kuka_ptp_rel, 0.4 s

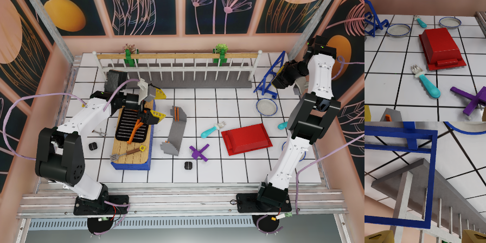R joints -21 125 121 -72 -29 107, 470 -400 158, 36 36 -86, -80 59 -9, 47. L joints -15 91 63 -22 68 47, 307 68 210, 0 -96 -29, -100 0 1, 74. Camera -164 1 945, 48 0 -88, -1 -100 0

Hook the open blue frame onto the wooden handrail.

R: PTP_REL {A1 0.03, A2 1.26, A3 0.05, A4 0.68, A5 0.54, A6 0.64}
L: GRIP(74.4)
